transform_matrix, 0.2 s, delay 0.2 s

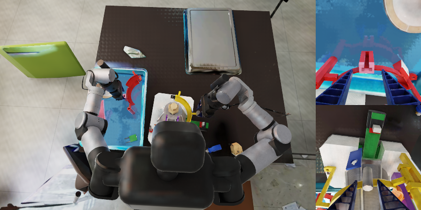R 345 -170 220, -3 26 -97, -100 -6 1, 37. L 481 267 99, 3 -20 -98, 98 20 -1, 54. Camera -47 22 1341, 35 2 -94, 4 -100 -1
right matrix: 0.057 -0.998 -0.030 0.345 -0.964 -0.063 0.257 -0.170 -0.258 0.014 -0.966 0.220; gripper: 0.037
left matrix: -0.198 0.980 0.032 0.481 0.958 0.201 -0.203 0.267 -0.205 -0.010 -0.979 0.099; gripper: 0.054

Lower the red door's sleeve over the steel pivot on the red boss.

right matrix: 0.056 -0.998 -0.030 0.345 -0.964 -0.062 0.257 -0.170 -0.258 0.015 -0.966 0.220; gripper: 0.038
left matrix: -0.198 0.980 0.028 0.480 0.959 0.199 -0.202 0.265 -0.203 -0.013 -0.979 0.082
